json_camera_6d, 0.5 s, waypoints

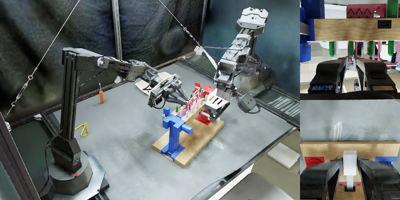R 234 66 917, 0 80 60, -65 46 -60, 20. L 126 5 904, 73 59 -34, 65 -47 60, 7. Camera 755, 0 -80 -60
{"right": {"position": [0.234, 0.066, 0.917], "rotation": [0.757, 0.396, -0.520, -0.654, 0.456, -0.604], "gripper": 0.020}, "left": {"position": [0.126, 0.005, 0.904], "rotation": [-0.192, 0.663, 0.723, 0.651, -0.465, 0.599], "gripper": 0.007}}

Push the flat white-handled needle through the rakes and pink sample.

{"right": {"position": [0.226, 0.063, 0.923], "rotation": [0.755, 0.398, -0.522, -0.656, 0.454, -0.603], "gripper": 0.000}, "left": {"position": [0.125, 0.005, 0.904], "rotation": [-0.193, 0.663, 0.723, 0.651, -0.465, 0.600], "gripper": 0.000}}
